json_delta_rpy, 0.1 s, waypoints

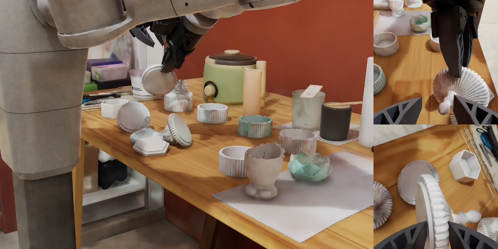R 328 56 184, -6 69 -73, 51 65 57, 18. L 356 144 237, -1 -82 -57, -100 1 0, 38. Camera -332 -934 377, 57 78 -27, 81 -59 1

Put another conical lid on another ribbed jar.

{"right": {"position": {"x": 24.0, "y": -12.5, "z": 24.6}, "rotation": {"roll": 4.0, "pitch": -20.2, "yaw": 13.6}, "grip": 0.00}, "left": {"position": {"x": -0.2, "y": 0.2, "z": 0.7}, "rotation": {"roll": 0.2, "pitch": -0.2, "yaw": 0.3}, "grip": 0.41}}
